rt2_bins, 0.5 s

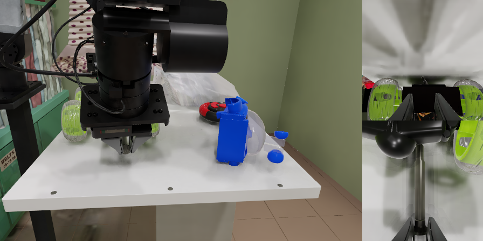R 304 -124 27, -6 46 -89, 99 12 -1, 14. L 254 144 41, 10 -70 -71, 99 15 -1, 21. Camera 332 -467 195, 14 92 -36, 99 -14 3

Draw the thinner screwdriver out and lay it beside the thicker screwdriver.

0 128 128 128 128 128 128 255 128 128 128 128 128 128 202
